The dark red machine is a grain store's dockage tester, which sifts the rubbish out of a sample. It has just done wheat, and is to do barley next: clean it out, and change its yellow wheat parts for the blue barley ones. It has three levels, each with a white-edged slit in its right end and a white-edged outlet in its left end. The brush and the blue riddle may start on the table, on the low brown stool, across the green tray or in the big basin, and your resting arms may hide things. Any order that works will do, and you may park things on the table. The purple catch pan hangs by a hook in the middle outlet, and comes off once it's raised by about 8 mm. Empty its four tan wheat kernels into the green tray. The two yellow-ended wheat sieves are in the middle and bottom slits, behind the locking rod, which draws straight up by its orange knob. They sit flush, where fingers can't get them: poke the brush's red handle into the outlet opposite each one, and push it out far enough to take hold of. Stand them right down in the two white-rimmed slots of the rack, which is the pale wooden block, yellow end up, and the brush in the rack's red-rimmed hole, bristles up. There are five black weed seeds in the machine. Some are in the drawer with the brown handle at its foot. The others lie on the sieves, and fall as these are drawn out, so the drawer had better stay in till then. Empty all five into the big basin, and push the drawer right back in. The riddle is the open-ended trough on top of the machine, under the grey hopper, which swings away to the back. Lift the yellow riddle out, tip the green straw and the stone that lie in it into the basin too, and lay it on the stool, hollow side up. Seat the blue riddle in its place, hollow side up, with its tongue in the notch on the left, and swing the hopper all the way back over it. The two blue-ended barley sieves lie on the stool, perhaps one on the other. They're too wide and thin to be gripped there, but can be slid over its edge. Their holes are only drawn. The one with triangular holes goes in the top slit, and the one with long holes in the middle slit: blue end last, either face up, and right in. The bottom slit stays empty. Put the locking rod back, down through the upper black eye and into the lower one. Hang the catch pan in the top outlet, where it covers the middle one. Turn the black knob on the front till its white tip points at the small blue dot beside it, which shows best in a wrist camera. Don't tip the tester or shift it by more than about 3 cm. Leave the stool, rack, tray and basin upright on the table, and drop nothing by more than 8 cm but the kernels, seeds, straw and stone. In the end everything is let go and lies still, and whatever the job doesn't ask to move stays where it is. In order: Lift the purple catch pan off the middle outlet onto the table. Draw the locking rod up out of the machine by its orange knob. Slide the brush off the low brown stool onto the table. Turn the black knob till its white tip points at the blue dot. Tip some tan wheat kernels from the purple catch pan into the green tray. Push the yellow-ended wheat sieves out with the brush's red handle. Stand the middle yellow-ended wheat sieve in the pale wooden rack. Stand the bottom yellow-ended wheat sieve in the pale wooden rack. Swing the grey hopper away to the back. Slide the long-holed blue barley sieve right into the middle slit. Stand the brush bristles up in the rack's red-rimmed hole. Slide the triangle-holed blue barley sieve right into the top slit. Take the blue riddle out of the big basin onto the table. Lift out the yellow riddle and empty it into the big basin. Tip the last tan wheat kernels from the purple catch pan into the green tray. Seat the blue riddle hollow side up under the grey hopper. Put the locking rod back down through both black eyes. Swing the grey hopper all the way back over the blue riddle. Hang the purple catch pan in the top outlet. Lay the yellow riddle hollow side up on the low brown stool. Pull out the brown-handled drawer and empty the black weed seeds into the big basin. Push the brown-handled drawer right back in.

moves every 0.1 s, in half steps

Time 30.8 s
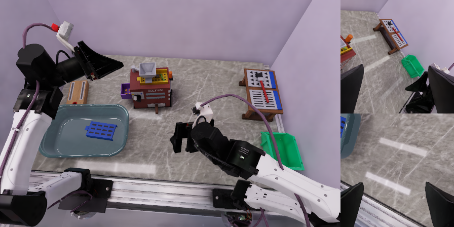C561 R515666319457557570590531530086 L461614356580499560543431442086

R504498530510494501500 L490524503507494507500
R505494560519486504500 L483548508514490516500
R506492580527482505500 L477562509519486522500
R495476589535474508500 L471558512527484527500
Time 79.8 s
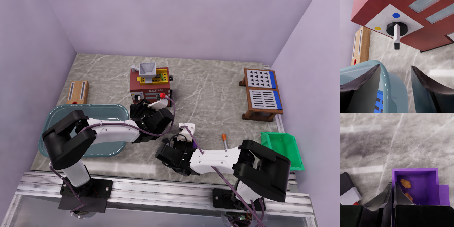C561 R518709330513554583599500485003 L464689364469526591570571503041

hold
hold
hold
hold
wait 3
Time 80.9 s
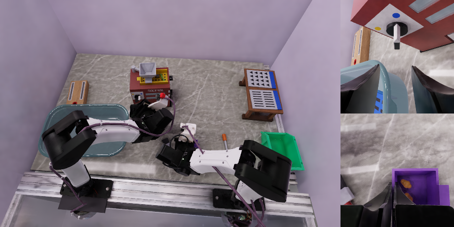C561 R521708329517555582598496482003 L464689364469526591570571503042

R534428500506516501497
R554434500512526501497
R566446500512530497497
R581444502515536494497
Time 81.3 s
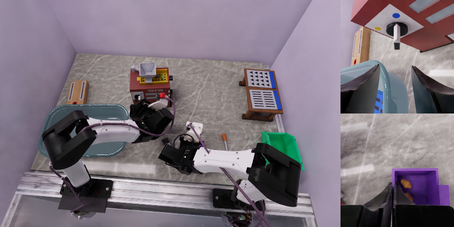C561 R528704326526556579596493474003 L464689364469526591570571503042

R587438506520538496497
R582438508522536495497
R583438506524536495497 L495486474493494493500
R583438506521536493497 L492472449486490486500
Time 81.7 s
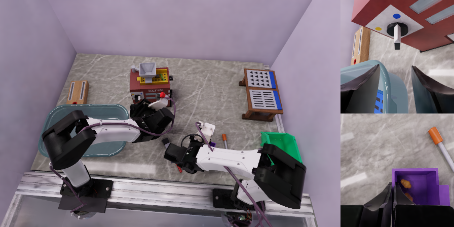C561 R540700324541552575590491457003 L464688363468527591571570503042

R581440506521534493497 L489460429481486480500
R587436504521536493497 L488462421477482477500
R593436503523536491497 L484474421471478475500
R583440502521532491497 L481492430469478478500
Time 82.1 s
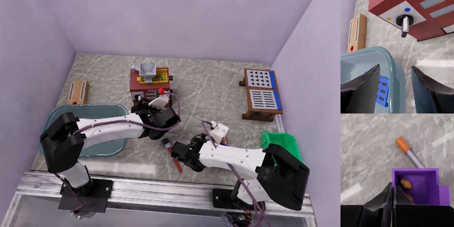C561 R552696322556547568580490441003 L467680356466537587579561505042

R585440502521532489497 L486508433465478478500
R589440499519532490497 L492522436463478480500
R583444500519530490497 L499526444464480482500
R586444498517530488497 L508530449463478480500
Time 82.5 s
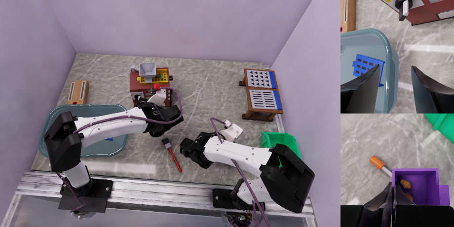C561 R563691320570542558567491426003 L469679350464550579586551506042

R590444497516530486497 L510530450463478478500
R582450496514526486497 L511528456465478480500
R586448494514526484497 L515528456465478478500
R592450491512528484497 L517530456463478478500
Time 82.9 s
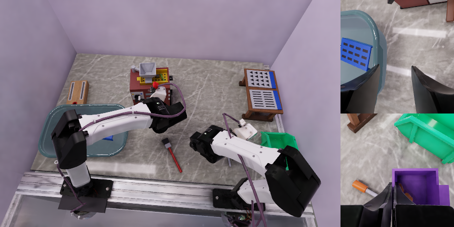C561 R575687319580538546552493415003 L473681346465563569591541509042

R586454492510524483497 L517528458465480480500
R591454489510526483497 L521530457463478478500
R591454489508526481497 L521530459463476478500
R583456490506522481497 L518526462465478480500
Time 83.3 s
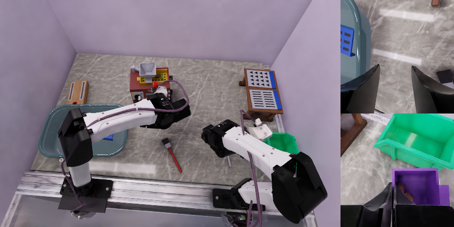C561 R587683317589533531534496406003 L479683343468575559594531511042

R587456489504524479497 L518526464463476478500
R588454491504522479497 L518526462463476476500
R580458494504520481497 L518524464465476478500
R584456494506522479497 L520524461463476478500
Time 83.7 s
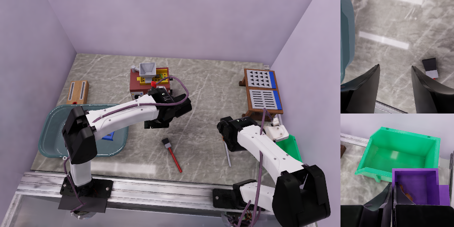C561 R599679314594530515517497402003 L483686340473584547596521517042

R586454496506524479497 L523524461463476476500
R580458498504522479497 L522522463465478478500
R584454498504526479497 L524522463463476476500
R580454498503524477497 L526520463465476476500
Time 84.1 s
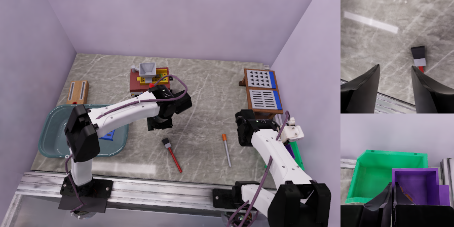C561 R611676311596526501502498400003 L488688337480592535596512524042

R576454499503524477497 L526520465465478478500
R557460501504516479497 L517516470472482483500
R535462504504510483497 L524516469470482482500
R517466506502504486497 L528516468469480478500
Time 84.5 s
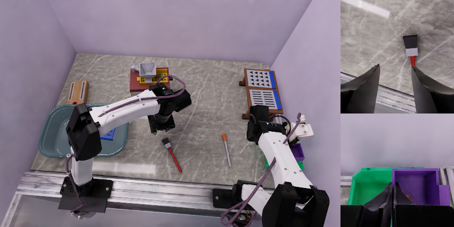C561 R618674311597523494494498400003 L491689334485596524595507530042

R514470500502504486497 L531516470469478476500
R512470499486500488497 L529516472469480478500
R512472499474498489497 L525514475473482479500
R510474497465496490497 L523516475474484483500
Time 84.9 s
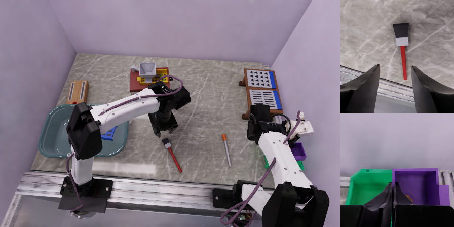C561 R618673312597522494496491400003 L495690332494599515593501537042

R510478497459496493497 L521516477476486483500
R508480499457496493497 L517518478476486485500
R508480501461496495497 L513518478476486487500
R506476503437490495497 L506518479479490492500
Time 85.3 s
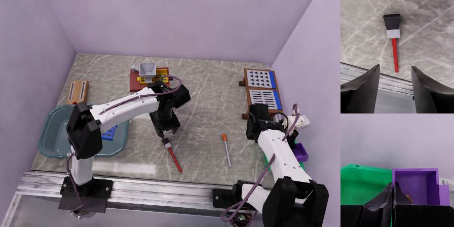C561 R618673311598521493500469405003 L499690331500600510591496541042

R506472503413486498497 L498520480481492496500
R507472507389480499497 L494520481484494500500
R505474507377478501497 L490520483484496500500
R505472505371476501497 L490520483484496502500
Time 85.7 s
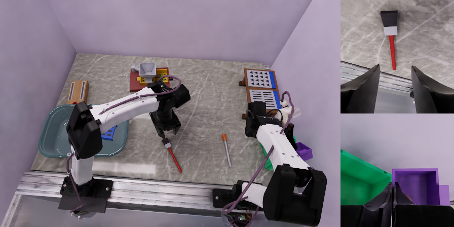C561 R619673311597521491510427432003 L500690330502600508590495542042

R503470508369474502497 L488520483486496502500
R503468508385478500497 L490518487488498501500
R503468510401480500497 L493512491492498501500
R503472510413482498497 L500502496
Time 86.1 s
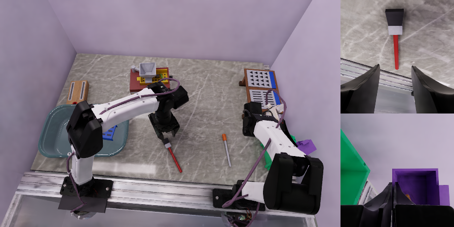C561 R619672311597521491519403483003 L498692329501600503590498544042

R503474510419484498497
R501478510421484497497
R501482508421484497497
R501484506421484497497
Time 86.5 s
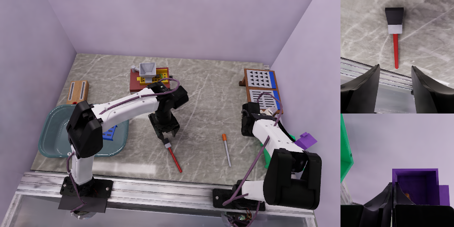C561 R620671313597520491522405521003 L499692329502600502590497544042

R500486502419484498497
R500486504419486498497
R500486504419486498497
R498486504419484498497
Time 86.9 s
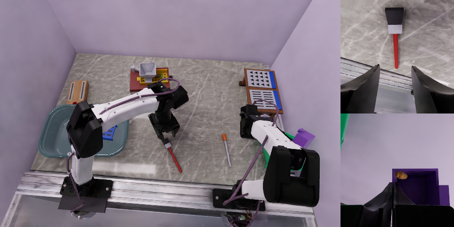C561 R620671314598520491522419555003 L499692329502600502590497544042

R498486502417484498497
R498486502417484498497
R498484504419484498497
R498484504441488497497
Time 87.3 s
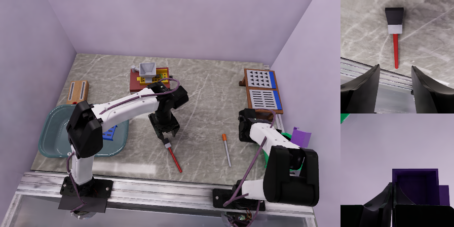C561 R620672314598520491519446582003 L499692329502600502590497544042

R497484504463490496497
R497482504483494494497
R496482502491496493497
R498484500495498493497
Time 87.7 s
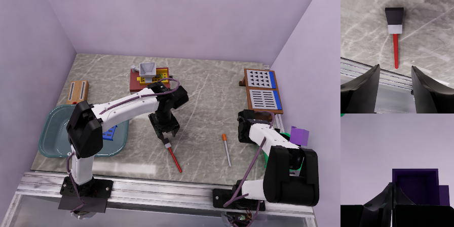C561 R620672315598520491517456588003 L499692329502600502590497544042

R498484500497498492497
R498486498499498494497
R498488498
R500492500
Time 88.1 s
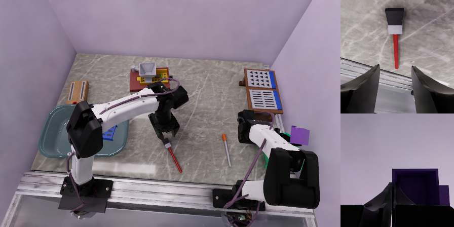C561 R619670314598517492515456589003 L499692329502600502590497544042

hold
hold
hold
hold
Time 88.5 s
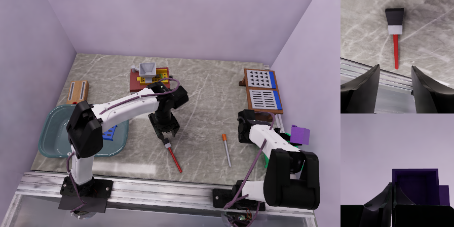C561 R619669315598516492514456589003 L499692329502600502590498544042

hold
hold
hold
L511522509503500496500
L520544518507500491500
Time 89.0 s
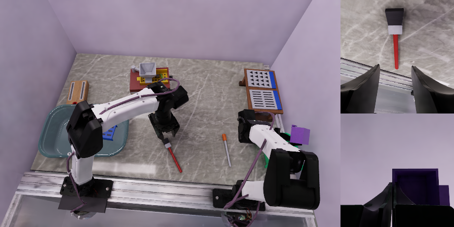C561 R619670315598516492514456588003 L499693329502600503590497544042

L520566518507500491500
L514584512503500494500
L500582504500500500500
L494572499498498502500
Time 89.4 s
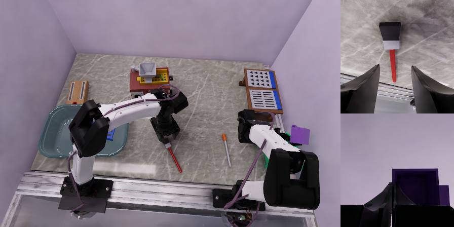C561 R619670315598516492514456588003 L499703329502600503590497544042

L490558497498498502500
L492540499
L494526501
L498516502
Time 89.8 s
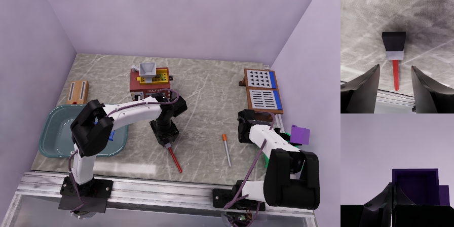C561 R619670315598516492514456588003 L499708329502600502590498544042

L501522506
L503528506502500498500
L503534508
L501532506
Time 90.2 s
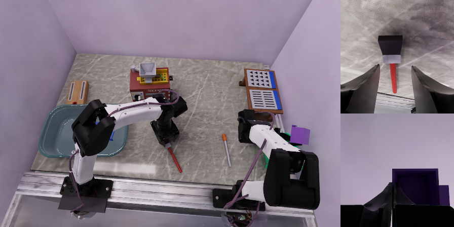C561 R619670315598516492514456588003 L499710329502600503590497544042

L496530502
L492528499
L487530495498500502500
L487528495
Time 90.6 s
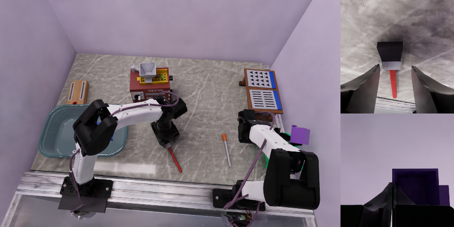C561 R619670315598516492514456588003 L499712329502600503590497544042

L492522497
L492518499
L492516499
L492514499
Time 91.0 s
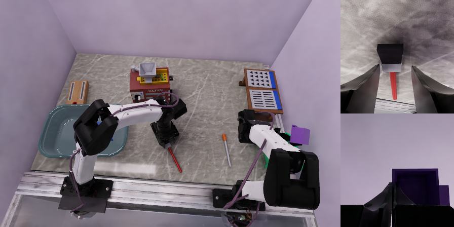C561 R619670315598516492514456588003 L499713329502600503590497544042

L492514499
L494512499
L496506502
L498504502
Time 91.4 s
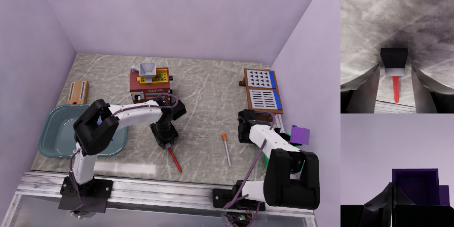C561 R619670315598516492514456588003 L498715329502600502590497545042

hold
hold
hold
hold
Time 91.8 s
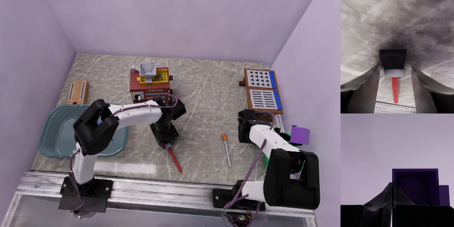C561 R619670315598516492514456588003 L498715329502600503589497545042

R500502500538506497497 L500500498498500500460
R500502500574512495497 L500500498498500500460
R500502500610518493497 L500500498498500500471
R498498504632522490497 L500498498500500500476
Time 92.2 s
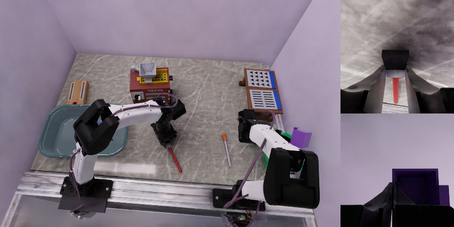C561 R619670313598517492517434573003 L498715329502600503589497545025

R499494510644522491497 L500498498500500500476
R499494510648524490497 L500498498498500500476
R499496506638522491497 L494470497
R499494506634520490497 L487440493
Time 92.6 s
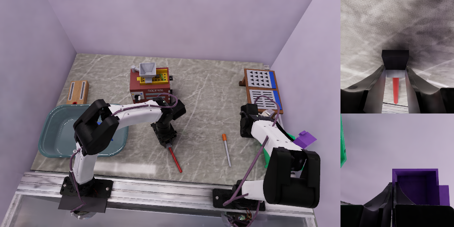C561 R619670313598517492518404521003 L498715329501600502589498545025

R499490508618518492497 L483422492
R499488508610516493497 L472402487502498498490
R499488510604516494497 L466384486505498491490
R499488510602516494497 L453378481507498491490
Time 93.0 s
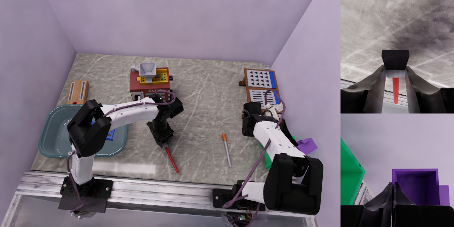C561 R619671311598517492515404475003 L494706327500600501589500546025

R501486510584512494497 L455402481505498493490
R501486512584512494497 L441420481502494498490
R499486512586512494497 L430434484500492500490
R499488512596514493497 L420432487502488500490
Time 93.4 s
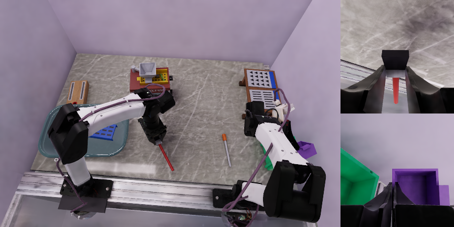C561 R619671311598517492510418444003 L486696326501600502587498550025

R499488512580512494497 L434434490504490498490
R501488510582512494497 L434438504506484497490
R501488510586512494497 L429448515508480497490
R499488510594514495497 L417456526508472497490
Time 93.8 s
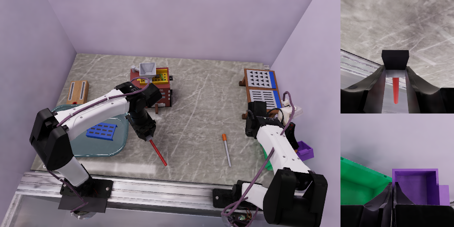C561 R619670311598517492504442419003 L476689328503600504581496558025

R499490508578510495497 L432464520506478499490
R499496508580512494497 L437462526510478497490
R499498506582512494497 L439468531510476497490
R501498506590514495497 L432470538510472497490
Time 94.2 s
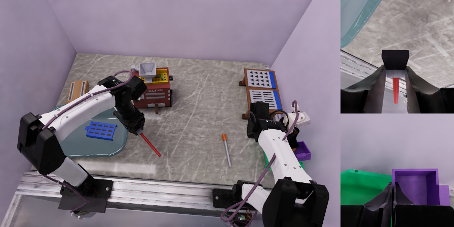C561 R619670311598517493497473404003 L467685334503600507572493569025

R473506509568500500497 L423466546511466495490
R446512517545486505497 L423466546511468495490
R426520521521474508497 L428468541512470497490
R418524518507468511497 L429468543512470497490
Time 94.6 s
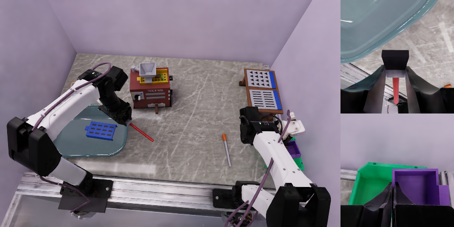C561 R612673314598519504506493400003 L455683342503599511557490582025

R419520512503470512497 L431466543514470496490
R421516512501472512497 L431464547516470496490
R419514512499472512497 L432458551517468494490
R419514512499472512497 L432454556519468494490
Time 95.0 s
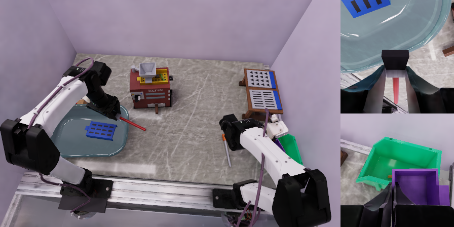C561 R599678317595524522524492403003 L443682348501599512541489591025

R421512510501474512497 L437450560521468493490
R419512510499472512497 L437446564521468493490
R417514512499472512497 L437448564521468493490
R419514512497474512497 L441454563517468494490
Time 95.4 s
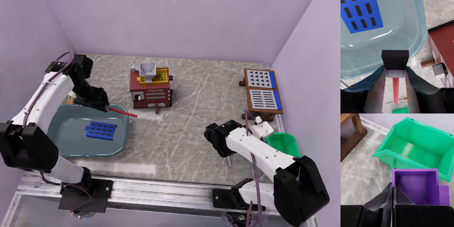C561 R587681319588529538541492409003 L431677355499598518524483595025

R419514512497474512497 L442466567515466494490
R419514512495474513497 L444474573515466492490
R417514512495472511497 L443478577515464492490
R441508511497482508497 L461476565515474494490
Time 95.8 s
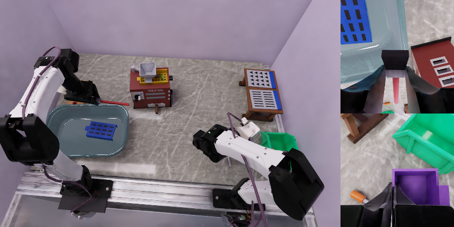C561 R576685321580533550555491417003 L421677363497598519508481598025

R437510514497480510497 L471488574517478494490
R433512516497480512497 L478502581518482496490
R418514518495472513497 L473514594520482496490
R429510517497476510497 L476508585520484496490
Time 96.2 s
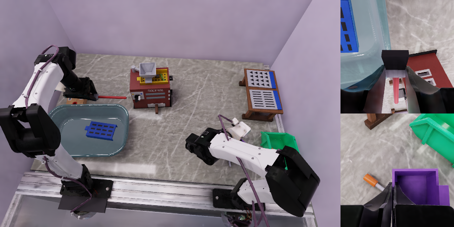C561 R567687322573537558564492424003 L417682371496598519499481598025

R429512517495476509497 L484512587520488498490
R425514517495474509497 L491514590520490498490
R414516518493470511497 L494524599520492498490
R424512517495474511497 L494520587518494498490
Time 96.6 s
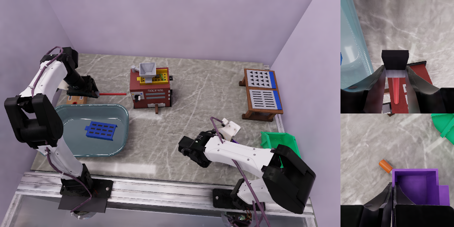C561 R559690324564541565573492433003 L414690379496598519496481598025

R418514518495472511497 L515506573518496498490
R408516519495468511497 L534488562520496498490
R402518520493466511497 L545476557520496498490
R394518523493464513497 L540474550518498498490
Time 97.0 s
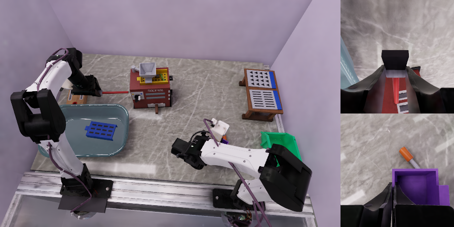C561 R549694326553545572582493444003 L416693384496598521494479598025

R390518523494462515497 L531476541516498498490
R392516523496462515497 L516476534514498500490
R386516524494460515497 L510474531514498500490
R390518521493460513497 L508474531514498500490
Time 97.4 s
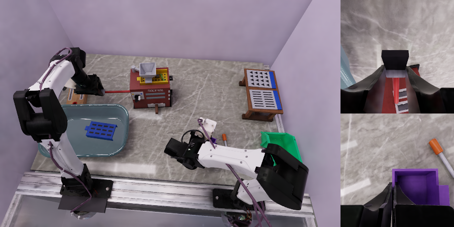C561 R537697329539550578591495458003 L418693385497598521493478597025

R394520521493462513497 L508474531514498500490
R415512514497470510497 L507476527514498500490
R433520512499478510497 L508484519510500501490
R449526508499484508497 L505492507
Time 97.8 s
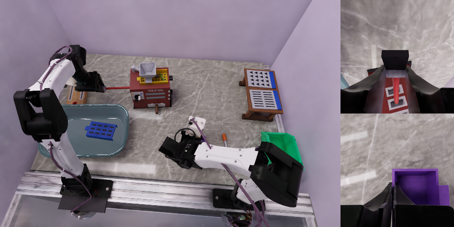C561 R527700331527553581595497470003 L419691388497596527493473596025

R458532505499486506497 L500494502
R464532502499488506497 L498494500
R468522502501490508497 L498494498
R470516502501492508497 L498494498
